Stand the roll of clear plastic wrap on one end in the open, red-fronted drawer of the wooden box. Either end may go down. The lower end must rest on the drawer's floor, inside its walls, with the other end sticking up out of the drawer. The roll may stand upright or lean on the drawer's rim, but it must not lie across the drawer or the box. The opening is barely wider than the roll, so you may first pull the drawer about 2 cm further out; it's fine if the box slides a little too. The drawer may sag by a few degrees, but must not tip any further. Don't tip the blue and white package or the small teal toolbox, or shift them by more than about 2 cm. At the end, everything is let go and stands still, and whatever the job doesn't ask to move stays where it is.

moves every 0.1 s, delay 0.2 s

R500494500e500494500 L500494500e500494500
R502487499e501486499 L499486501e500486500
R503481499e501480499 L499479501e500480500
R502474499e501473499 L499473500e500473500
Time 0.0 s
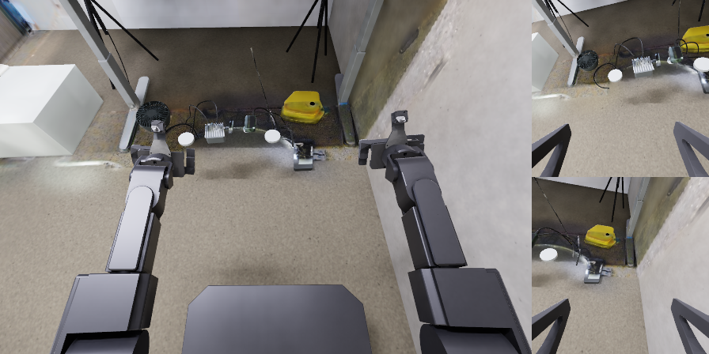C560 R577627353509551585599484499099e582605235 L433633350486555582598518505100e431605233

R502470499e501469499 L499468500e500469500
R502466499e501465499 L499464501e500465500
R501461500e500461500 L499460501e500461500
R500459501e500457499 L500458502e501457500
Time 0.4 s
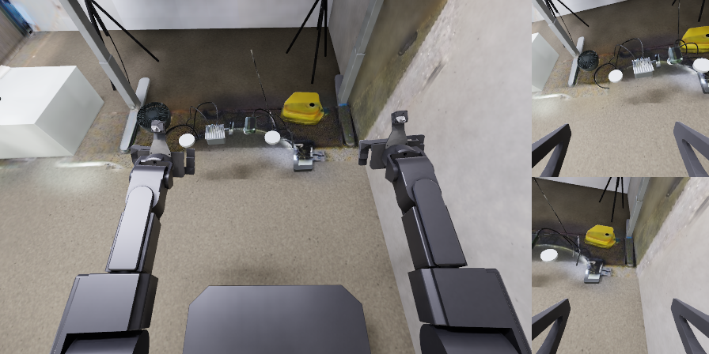C560 R577627353509552585599484499099e582606235 L433632349486556581598518505100e431606233

R502459500e500453499 L500458502e501454500
R503458501e499450499 L499458502e502450500
R504457501e498446499 L498458501e502446500
R503457502e497442499 L499457501e504442499
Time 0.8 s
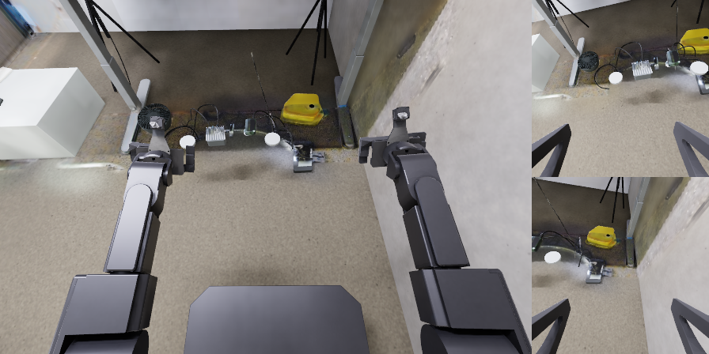C560 R576623352509552585599484499099e583605235 L433629349486556581598518505100e431606233

R503456502e497438499 L499457502e505439499
R503456502e495435499 L499458502e507435499
R503462503e493439499 L499465502e508439499
R503469504e492442498 L500470503e509442499
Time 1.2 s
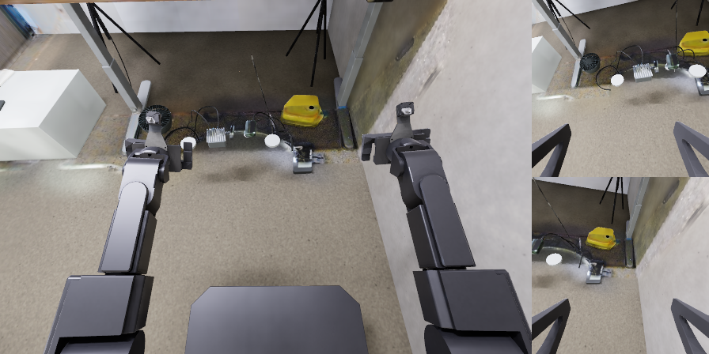C560 R576620352509553584599484499099e584605235 L433625349486557581598518505100e430605233

R503467503e492438498 L499469502e509438499
R503470502e492441498 L499471501e509441499
R503466503e492437498 L499468502e509437499
R503469503e492440498 L499471501e509440499
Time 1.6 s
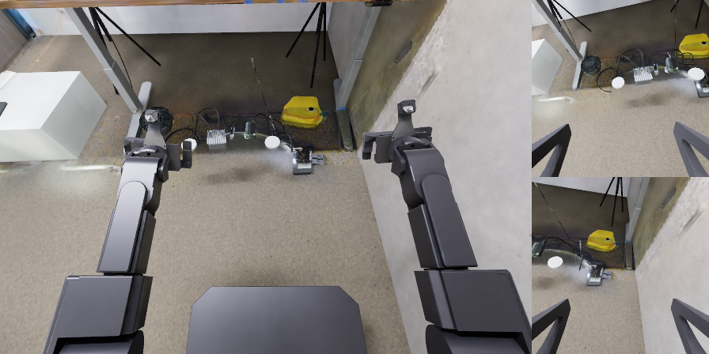C560 R576619352509552585599484499099e584605235 L433624349486556582598518505100e429605233

R503465503e492436498 L499467502e509436499
R503468503e492439498 L499470502e509439499
R503471503e492442498 L499473502e509442499
R503467503e492438498 L499469502e509438499
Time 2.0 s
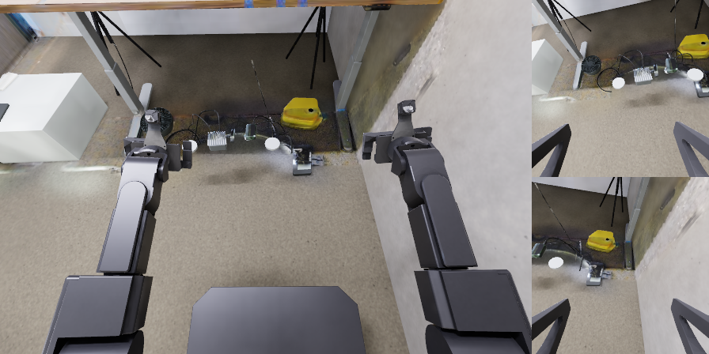C560 R576619352509552585599484499099e584605235 L433625349486556581598518505100e429605233

R503471502e492441498 L499472501e509441499
R503466503e492437498 L499468502e509437499
R503469502e492440498 L499471502e509440499
R503465503e492436498 L499467502e509436499
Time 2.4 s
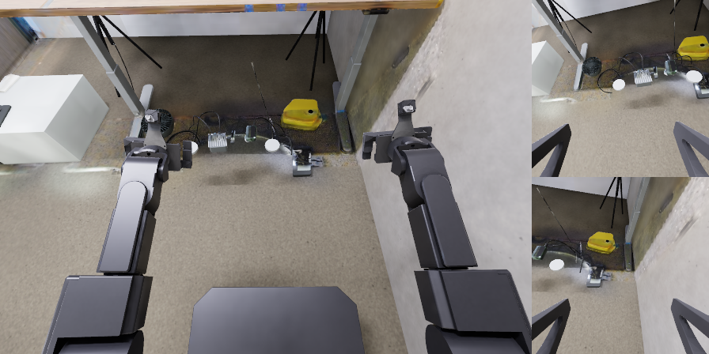C560 R576619352509552585599484499099e584605235 L433624349486556582598518505100e429605233

R503468503e492439498 L499470502e509439499
R503471503e492442498 L499473502e509442499
R503467503e492438498 L499469502e510438499
R503470502e492441498 L498472501e510441499
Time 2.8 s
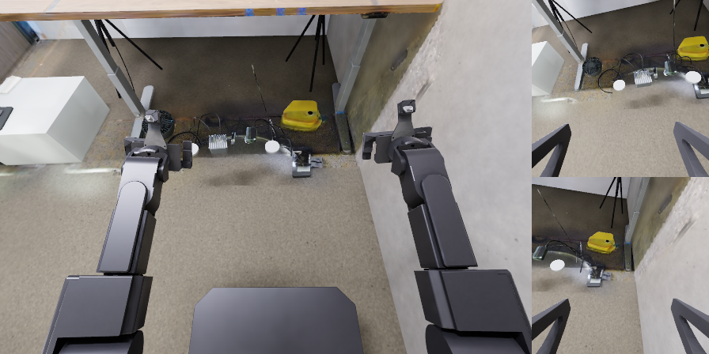C560 R576619352509552585599484499099e584605235 L433624349486555582598518505100e429605233

R503466503e492437498 L498468502e510437499
R503469502e492440498 L498471501e510440499
R503471503e492442498 L498473502e510442499
R503474503e492445498 L498476502e510445499
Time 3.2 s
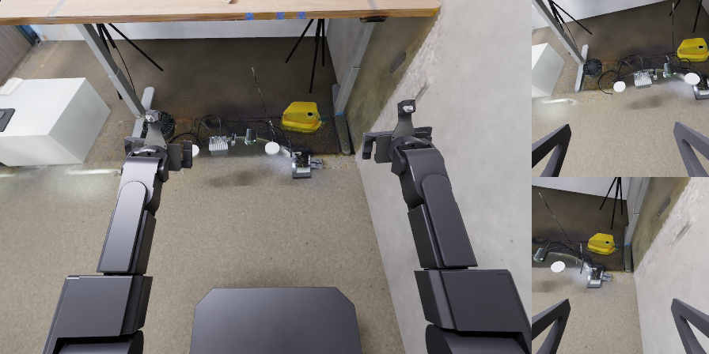C560 R576619352509552585599484499099e584605235 L433625349486556582598518504100e429605233

R503478502e492448498 L498479501e510448499
R503480501e492451498 L498481501e509451499
R503481501e492454498 L498482500e508454499
R502481501e493457498 L498482500e508457499
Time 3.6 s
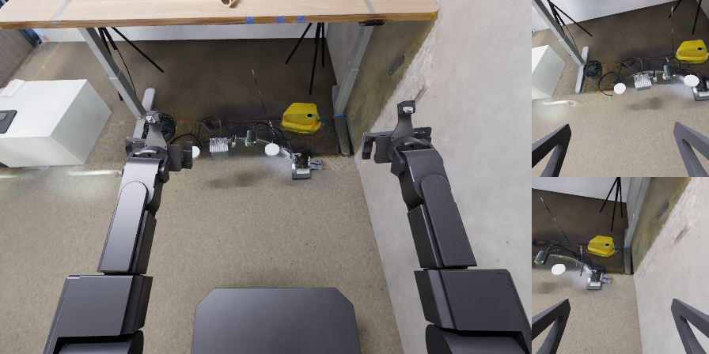C560 R576620353509551585599484499099e584605235 L433626349486555582598518504100e429605233

R502482500e493460498 L499482500e508460499
R501482500e493463498 L499482500e507462499
R500483500e493466498 L499482500e506465499
R498484500e494468498 L499482500e505468499
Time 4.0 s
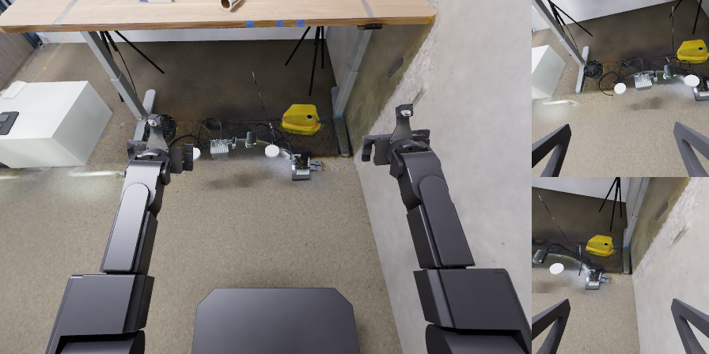C560 R577623353510551585599483499099e584605235 L433629349486555582598518504100e430605233

R499484499e495471499 L500483500e504470499
R501483499e497473498 L500483500e503473500
R500484499e498476499 L500483500e502476500
R500484499e499479499 L500483500e501479500
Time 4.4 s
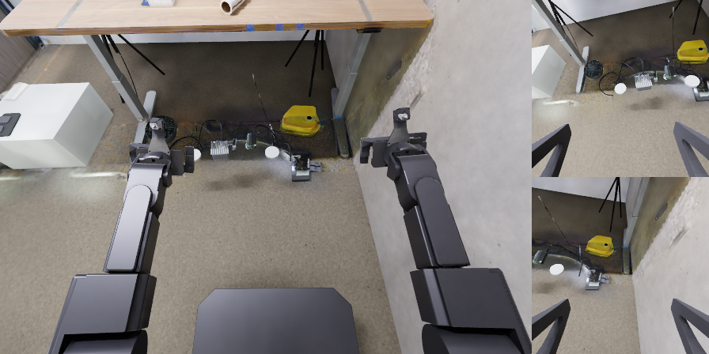C560 R577625353510551586599483499099e583605235 L433631350486555582598518504100e431606233

R500484500e499482499 L500483500e500481500
R499487500e499485499 L500486500e500484500
R499490500e499488499 L500489500e501487500
R499493499 L500492501
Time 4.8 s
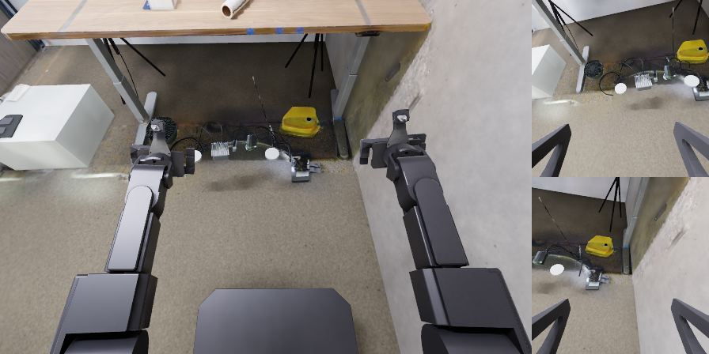C560 R577626353510551585599483499099e583606235 L433632349486556582598518504100e431606233

R499496499 L500495501
L500497501
hold
hold
